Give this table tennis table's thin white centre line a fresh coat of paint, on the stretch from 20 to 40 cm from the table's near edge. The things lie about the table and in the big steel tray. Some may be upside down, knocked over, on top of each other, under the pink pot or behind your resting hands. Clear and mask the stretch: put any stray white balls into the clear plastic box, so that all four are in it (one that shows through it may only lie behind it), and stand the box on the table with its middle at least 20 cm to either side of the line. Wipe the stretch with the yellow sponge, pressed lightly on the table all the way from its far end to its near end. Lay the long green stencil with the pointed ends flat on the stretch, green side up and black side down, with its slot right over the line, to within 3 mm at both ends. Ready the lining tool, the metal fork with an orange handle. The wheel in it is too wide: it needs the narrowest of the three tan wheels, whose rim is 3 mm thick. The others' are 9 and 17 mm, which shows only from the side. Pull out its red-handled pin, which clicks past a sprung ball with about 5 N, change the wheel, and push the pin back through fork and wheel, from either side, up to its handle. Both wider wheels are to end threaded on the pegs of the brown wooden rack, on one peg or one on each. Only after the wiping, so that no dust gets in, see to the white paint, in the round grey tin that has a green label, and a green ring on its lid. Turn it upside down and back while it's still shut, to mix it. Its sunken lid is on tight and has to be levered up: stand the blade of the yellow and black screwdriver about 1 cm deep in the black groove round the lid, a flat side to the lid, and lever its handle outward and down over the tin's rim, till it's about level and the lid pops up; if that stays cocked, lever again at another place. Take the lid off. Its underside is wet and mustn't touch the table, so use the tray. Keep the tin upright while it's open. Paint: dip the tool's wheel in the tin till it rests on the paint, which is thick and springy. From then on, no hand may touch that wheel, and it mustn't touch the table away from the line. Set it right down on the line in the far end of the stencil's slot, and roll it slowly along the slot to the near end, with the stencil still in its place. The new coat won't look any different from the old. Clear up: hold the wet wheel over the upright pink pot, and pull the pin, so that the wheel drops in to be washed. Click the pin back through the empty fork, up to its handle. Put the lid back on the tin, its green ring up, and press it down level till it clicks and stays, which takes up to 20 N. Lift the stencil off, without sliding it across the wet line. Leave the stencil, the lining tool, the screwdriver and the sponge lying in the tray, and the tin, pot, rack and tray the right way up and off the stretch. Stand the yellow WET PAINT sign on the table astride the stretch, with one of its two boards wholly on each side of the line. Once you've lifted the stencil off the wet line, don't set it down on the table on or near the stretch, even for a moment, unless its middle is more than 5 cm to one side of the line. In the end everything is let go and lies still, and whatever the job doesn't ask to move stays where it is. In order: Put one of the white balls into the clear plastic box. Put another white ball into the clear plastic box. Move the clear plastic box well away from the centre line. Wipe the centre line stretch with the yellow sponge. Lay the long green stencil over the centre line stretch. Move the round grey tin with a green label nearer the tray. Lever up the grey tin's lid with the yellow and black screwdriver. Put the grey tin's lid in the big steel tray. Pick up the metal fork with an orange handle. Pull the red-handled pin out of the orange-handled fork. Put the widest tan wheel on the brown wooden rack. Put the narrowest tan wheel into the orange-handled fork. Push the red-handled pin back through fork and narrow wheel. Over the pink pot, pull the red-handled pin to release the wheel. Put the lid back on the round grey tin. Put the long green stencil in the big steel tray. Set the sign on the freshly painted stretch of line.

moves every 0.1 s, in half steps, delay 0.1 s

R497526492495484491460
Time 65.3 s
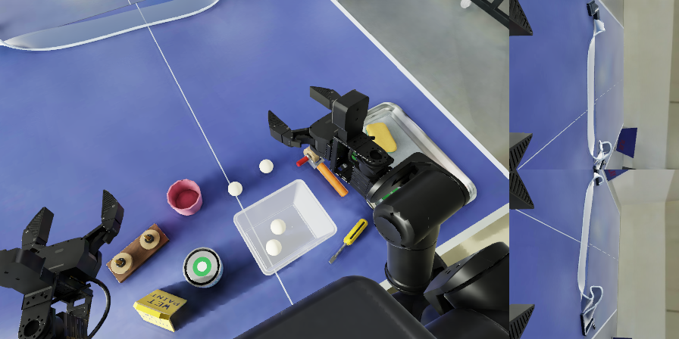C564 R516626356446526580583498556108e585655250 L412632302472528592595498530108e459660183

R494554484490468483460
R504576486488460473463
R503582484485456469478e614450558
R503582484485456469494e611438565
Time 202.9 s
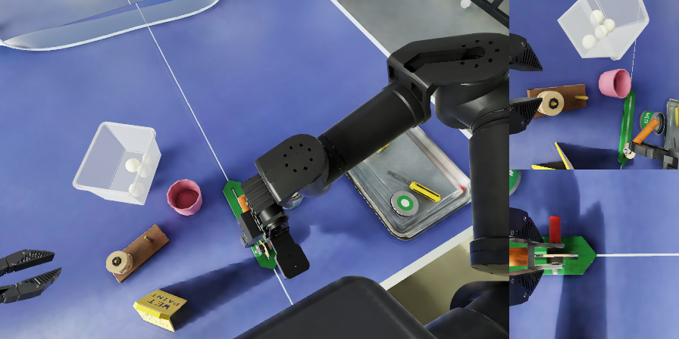C564 R503681288500600501411501454033e577580320 L396653270555571544562500421033e394589168

R503502493e506512501
R500502496
R499500497
R499498497
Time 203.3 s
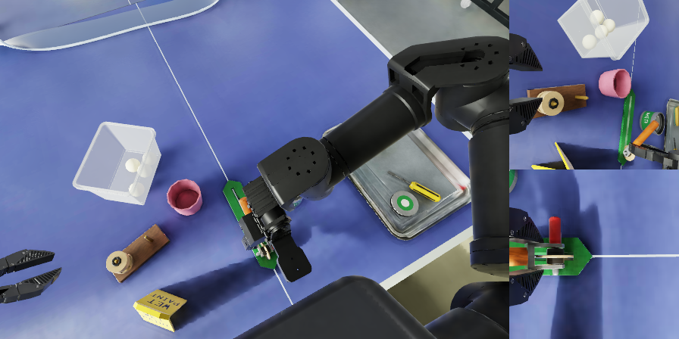C564 R504681287501600501411501454033e577581320 L396653270555571544562500421033e394589168

R500500500
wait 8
R502500495 L530504516515510511500
R504500491 L558508532530520520500
R504500491 L583510535537528525500
R504502495 L585512536538528528500
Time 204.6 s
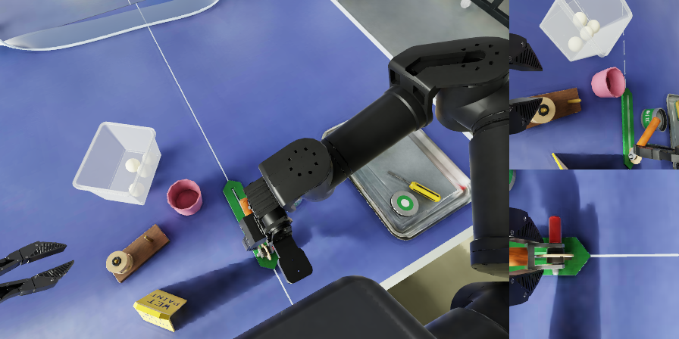C564 R504680286500600501411501454033e578581320 L405654276551569551551523417033e394589167

R501486503 L590510538541530527500
R498472505 L589510540541530527500
R492454512 L591510541539528526500
R491446516 L591508541541528527500
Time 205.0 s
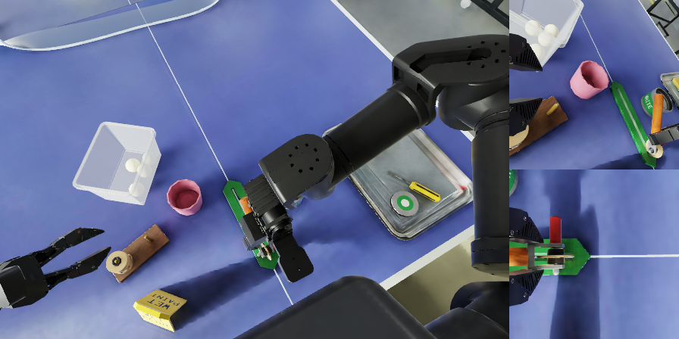C564 R504677287501600500411501454033e579580320 L419656284548564560529553420033e394591168

R482448531496522498490 L594508540541530527500
R473454545491544496490 L592508539541530527500
R467458555490556498490 L591506541541528525500
R467460553488558497490 L591508541541528525500
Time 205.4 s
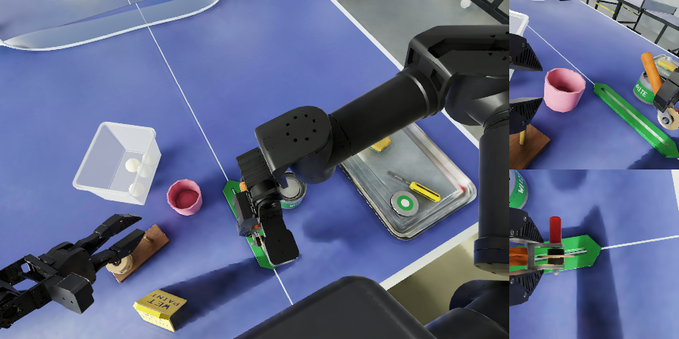C564 R500667294503600494402501478033e580577320 L438657294548553569497580440033e393599174

R468462552486558496490e500510500 L586508538537526525500
R466464553486558496490e495512502 L579508535533524524500
R464472545484556497490 L546502519520514513500e508540517
R461476544484556497490 L518500504505504502500e505520502
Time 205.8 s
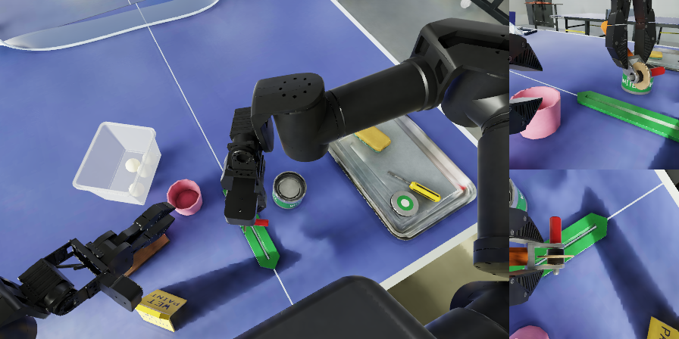C564 R493660304501598482402504519033e579578320 L453659301552545573475589462033e394606179

R454482539483556499490
R451488537480556500490
R447498531477554503490
R441506528476554505490
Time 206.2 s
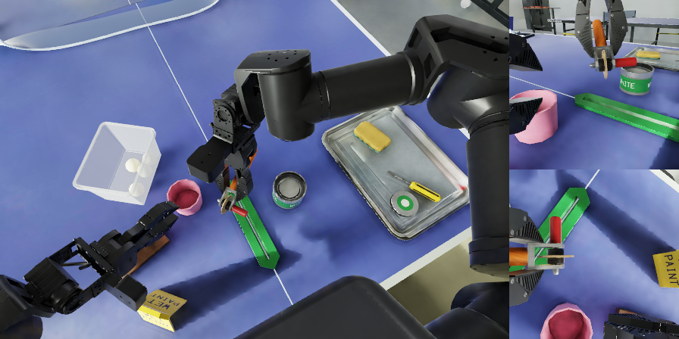C564 R485658311493596471415509552033e575580320 L453659301551545573476589462033e395608179

R436518522473552506490
R431526517473552507490e470562498
R431534513472550509490e472572494
R427536507468550512490
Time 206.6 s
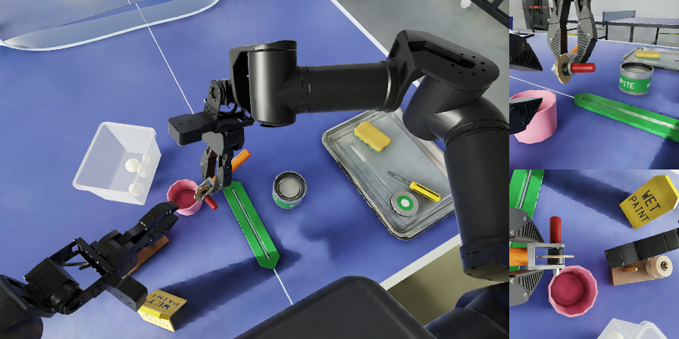C564 R470662317472587460443518580033e570590320 L453659301552545573476589462033e395608179

R437532505472542509490
R447526505477536507490
R471512500487520505490
R491504496495504502490
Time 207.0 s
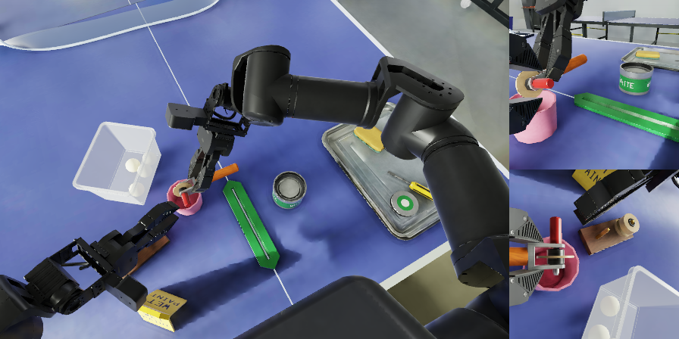C564 R460668318457579456463529588033e566599319 L453659301552545573476589462033e395608179

R497498497
hold
R499498497
R499498497
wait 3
L511510520
L520522538499500497500
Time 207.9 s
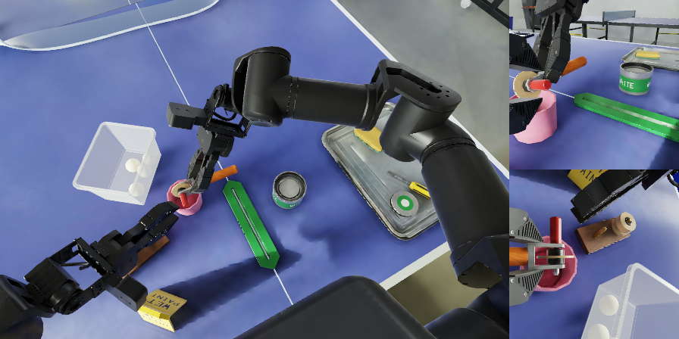C564 R460668318457579456462529588033e566600318 L454660302552545573475589462033e395610181

L524524544
L521524540
L512514523498500499467
L503504508498500499467
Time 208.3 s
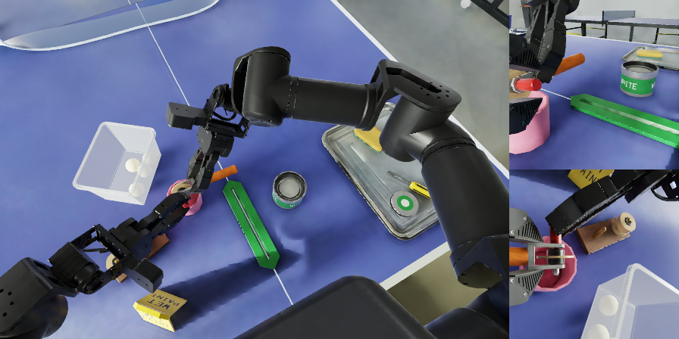C564 R460668318457579456462529588033e566600318 L458664309553545572477589461025e397617186

L497500503500498500476
L499500502500500500486
L499500502500500500486
L497500501502500501486
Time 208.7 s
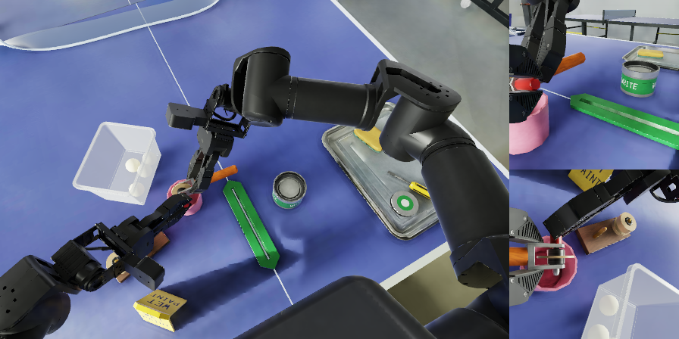C564 R460668318457579456462529588033e566600318 L458664309552545572477589461015e397618187

hold
hold
hold
hold
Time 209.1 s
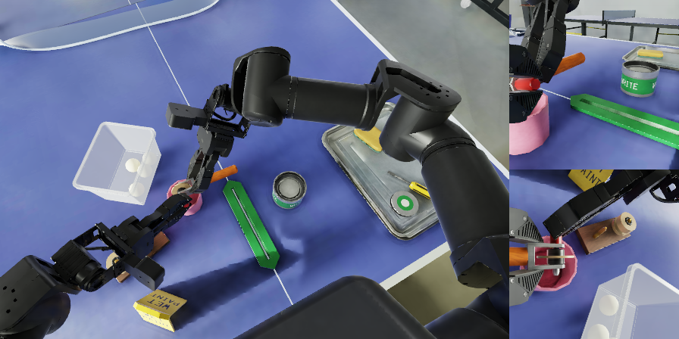C564 R460668318457579456462529588033e566600318 L458664309552545572477589461015e397617187

L502498495
L505496489
L507494485
L507494484
L507494484
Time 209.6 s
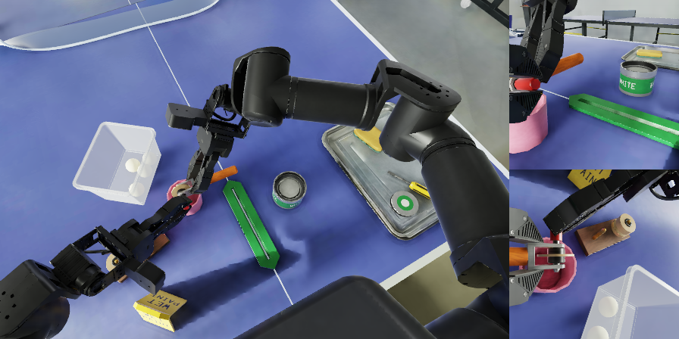C564 R460667317457578455462529588033e566600318 L459663307552545573476589462015e397616185

L509494484
L509494484
L509494484
L507494485
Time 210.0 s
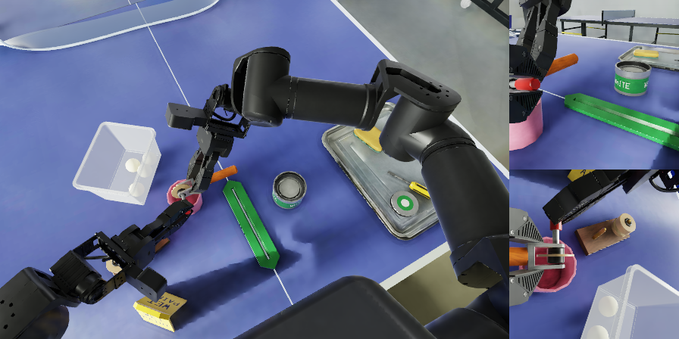C564 R460667318457578455462529588033e566600318 L460662304552545573476589461015e396614183

L507494485
L505496489
L507496490
L508496488
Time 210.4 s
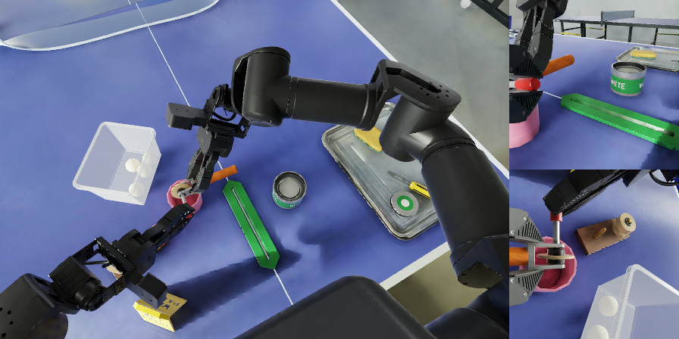C564 R460668318457579456462529588033e566600318 L461661301552545573476589462015e396613181

L505496489
L502498495
hold
hold
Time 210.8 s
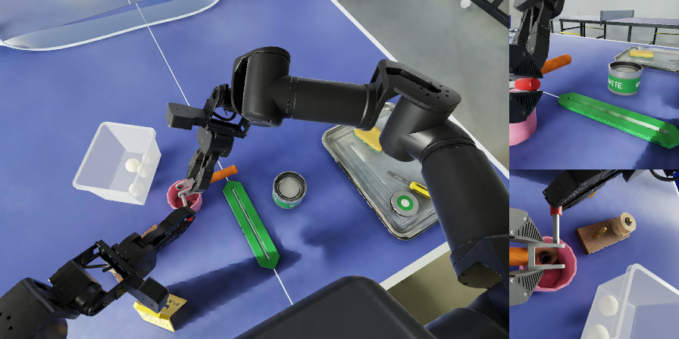C564 R460668318457579456462529588033e566600318 L462661300552545572476589461015e396612180

hold
hold
hold
L498500505498500499490
L496500509
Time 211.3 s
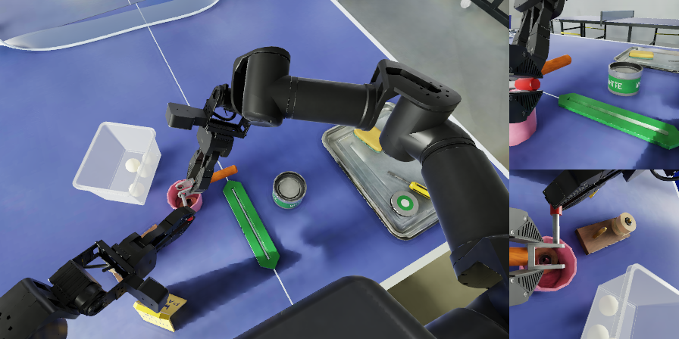C564 R460668318457579456462529588033e566600318 L462661300552545572477589461015e396612180

L494502513
L493504515
L492504512
L492504512
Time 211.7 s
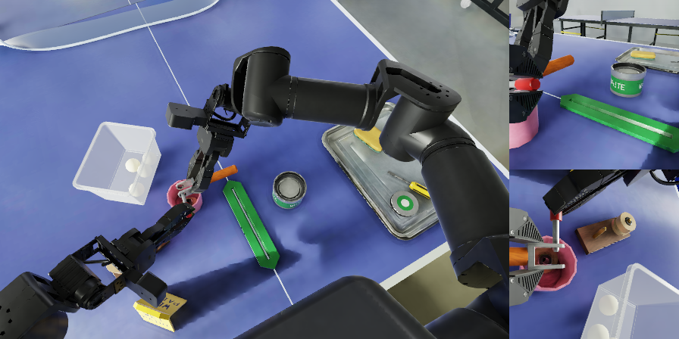C564 R460668318457579456462529588033e566600318 L461661303552545572477589461015e396614182

L494504513
L494504513
L494504513
L493506515
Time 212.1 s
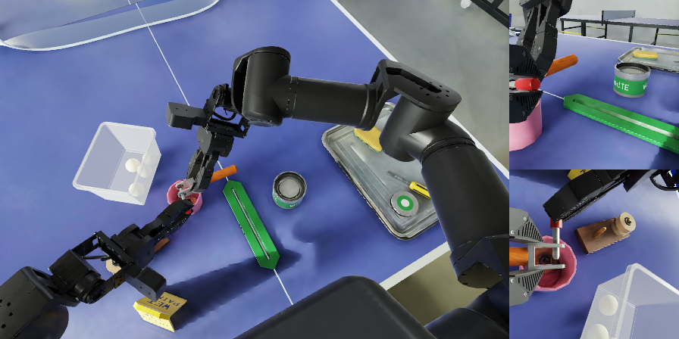C564 R460667318457579456462529588033e566600318 L460662305552545572477589461015e396615183

L494504513
L495504511
L494504513
L494504513
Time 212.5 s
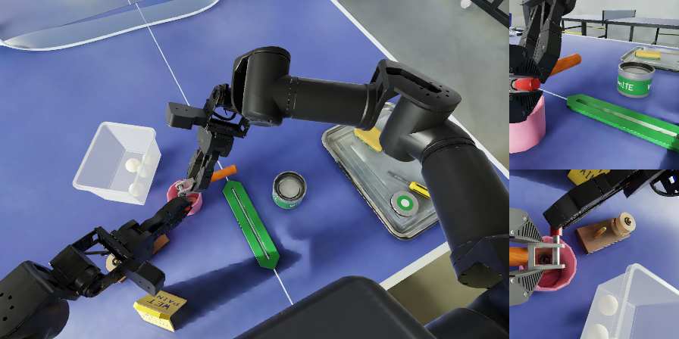C564 R460667318457579456462529588033e566600318 L459663307552545572477589461015e397616186

L494504513
L493504515
L494504513
L494504513
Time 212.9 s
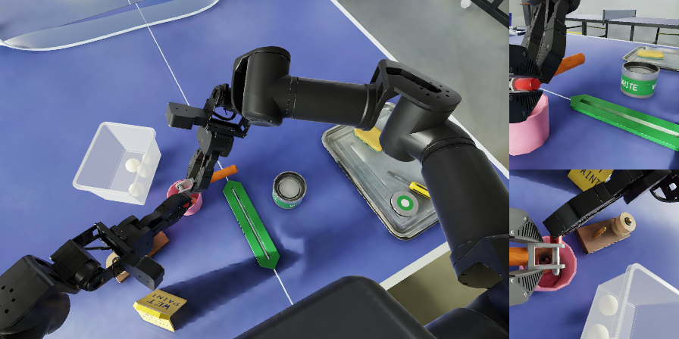C564 R460668318457579456462529588033e566600318 L458664310553545572477589461015e397618188

L492504514
R498498495 L489504515
R497498492 L491504511
R498498490 L490502509
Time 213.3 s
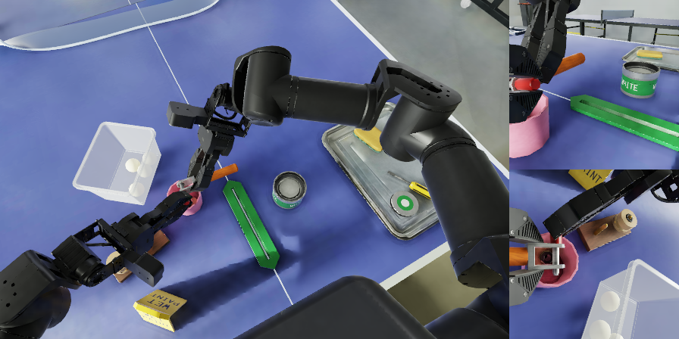C564 R460668319456579457463528589033e566600318 L458664311554545571477589461015e398619189

R497496488 L490502507
R497496488 L490502507
R497496488 L490502507
R497496488 L490502507
R497496488 L490502507
R497496488 L490502507
R497496488 L495498498
R497496488 L499496487
R498496490 L499496488499500502520
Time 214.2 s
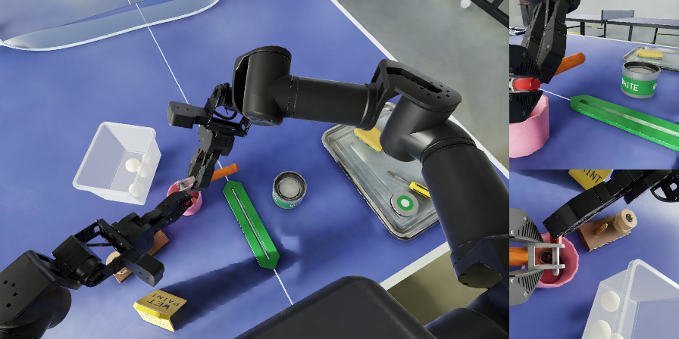C564 R460668319457579457463528589033e566600318 L458664310553545572477589461015e398619189

L497498497500500500520
L497500501500500500517
R499502506 L497502501500500500507
R499502506
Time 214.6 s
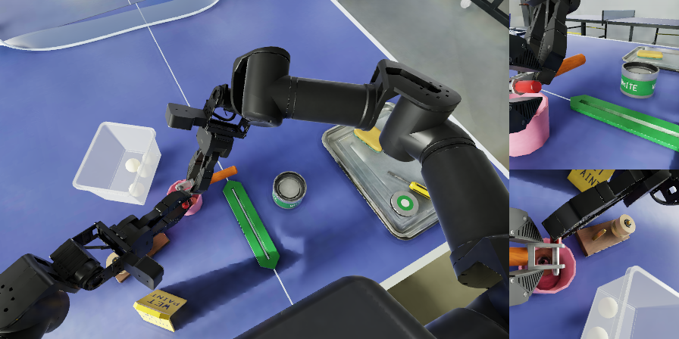C564 R460667317457578455462529588033e566600318 L458663309553545572477589461032e397618188

R499502506
R500502504
hold
hold
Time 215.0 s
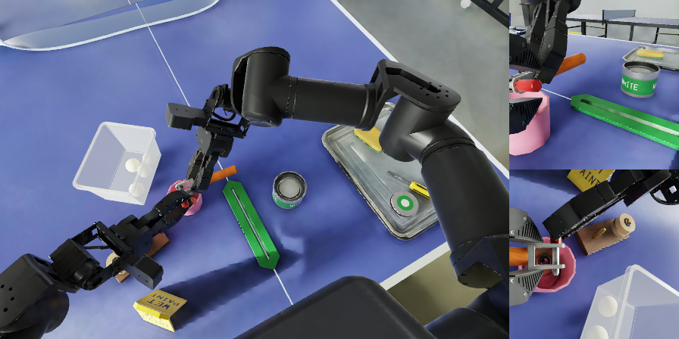C564 R460667317457578456462529588033e566600318 L458664309553545572477589461033e397616186

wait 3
L491486476
L483474455
R502496501 L471458432492496494540
R502494501 L470448421484490486540
R508472506504504502490 L466436419475482478540
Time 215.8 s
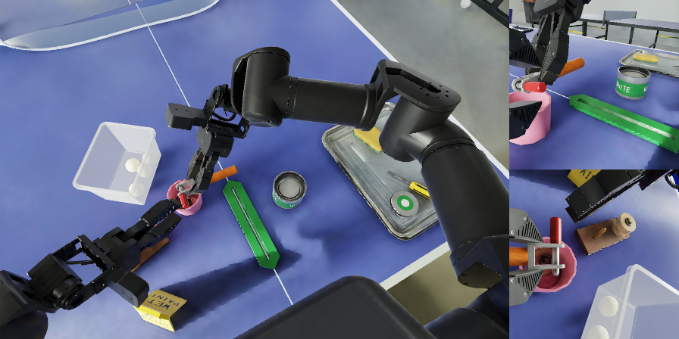C564 R460668317457579456462529588033e568600318 L453656297553546571484588455060e395604177

R517448510506506505490 L470432421466478469540
R558450532517516516490 L472440422464474468533
R596470550526526525490 L472450422464472468522
R628494553525534522490 L480470423467470466510
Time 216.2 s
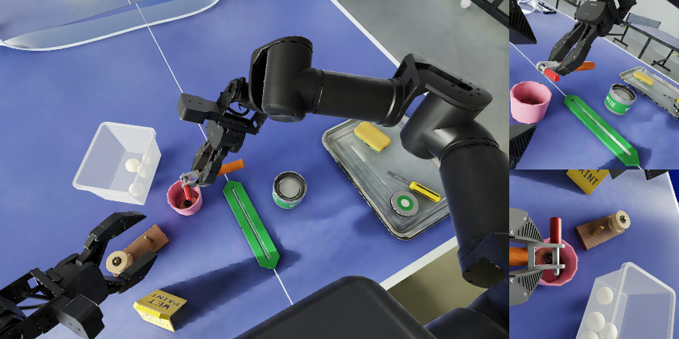C564 R470660324445578471471514595033e584598316 L446642282552551569515574434101e396581164

R626498541521534521490 L485486425470468465500
R627504535516540514490e654486420 L493508422470464465500
R633510531510546507490e635468414 L496516426472462465500
R632516524505548504490 L502530426474462464500
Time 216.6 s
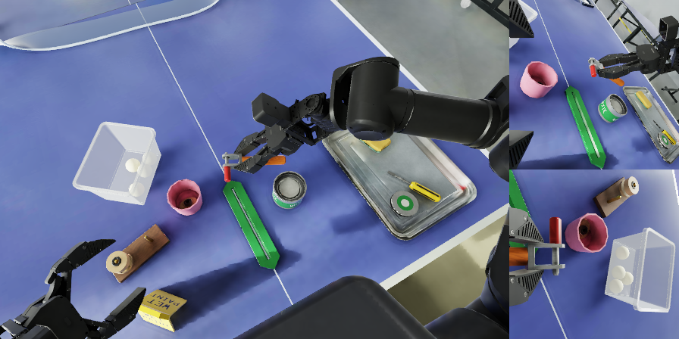C564 R495660333432573500499500600033e615594302 L444640268547552572549552430104e403562156

R632520524504552502490 L503536429476460465500
R633526520501554498490 L506544428477458463500e522458499
R634528514496554498490 L508544429479456464500
R637530513493554497490 L508548429476456465500
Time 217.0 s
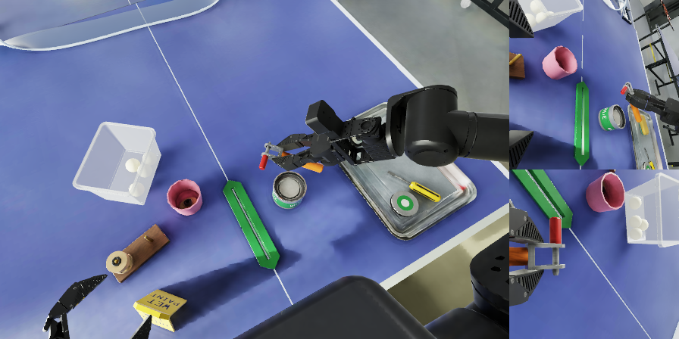C564 R521663339436572527537498593033e632581287 L444647255537552577578527444104e408553154

R636532515494556495490 L508548429476456465500
R633532516494556495490 L507540440481462469500
R631532510493556497490 L507536446484468473500
R632530513493558497490 L505520469491482485500
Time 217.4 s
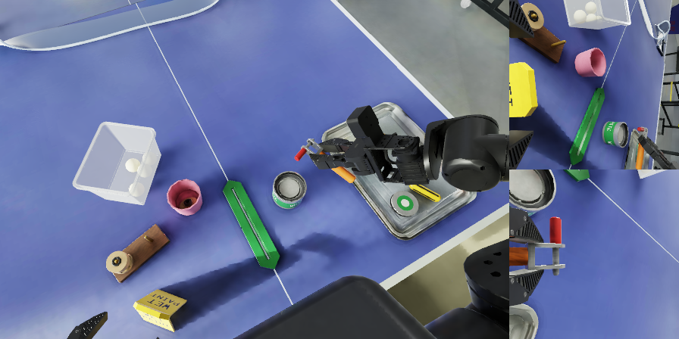C564 R548668344453574548571500570033e637569277 L444655244527555579594503466104e409552154

R633530511490558498490e502460477 L503508488496494494500
R632528513492558499490e498468484
R634530514494558495490
R597550508495540496490
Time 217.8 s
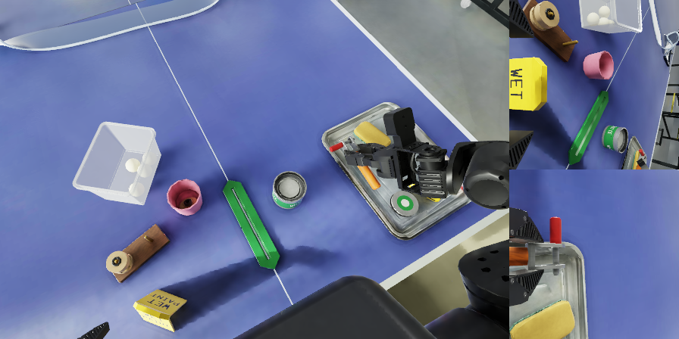C564 R574673347477577559594501535033e638564273 L445656242526555579595500469104e409552154

R558566506496524498490
R525566498496510500490
R508554497
R500528500500500500518
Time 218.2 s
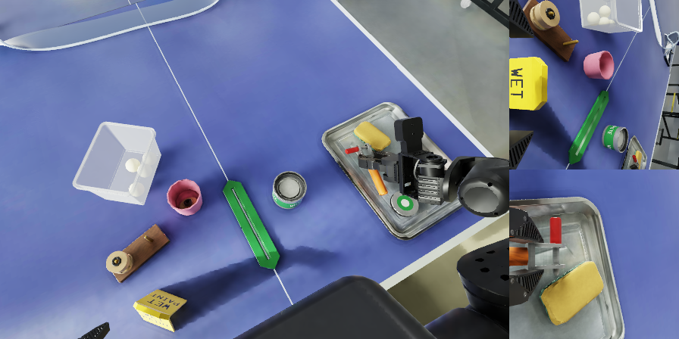C564 R581685348483578560597501525033e638568275 L445656242526555579595500468104e409552154

R501512498500500500518
R501500503500500500516
R502502501500500500507
hold
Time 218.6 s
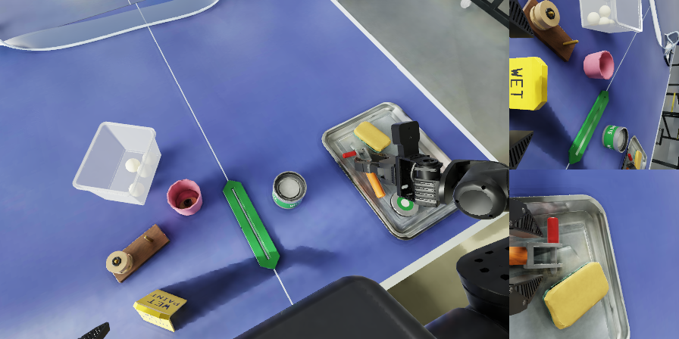C564 R581686348484579560597501525049e637570277 L445656242526555579595500468104e409552154

hold
hold
hold
R502474490
R504448482
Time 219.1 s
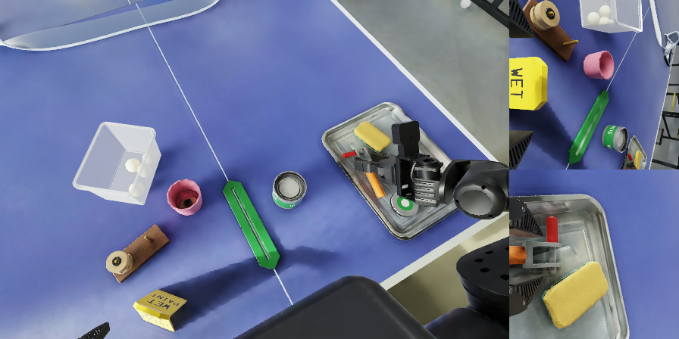C564 R582685348483579560597501525049e637569275 L445656242526555579595500468104e409552154

R509422480500488496540
R512412479500474489540
R524426486500460480534
R524446491499450478516
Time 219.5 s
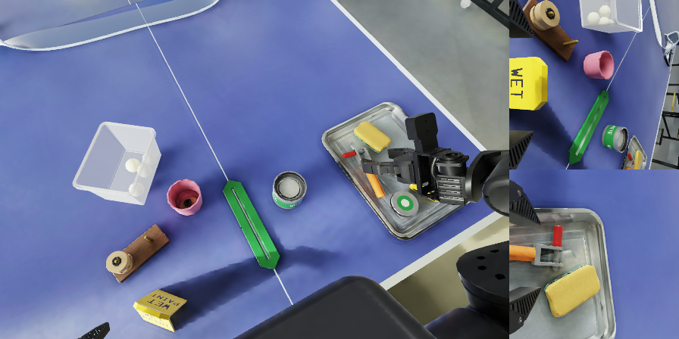C564 R584671342478581555590495542087e636554266 L445656242526555579595500468104e409552154

R529458493498446475506
R534460493498448475500
R532462492500448476500
R532464492500446476500
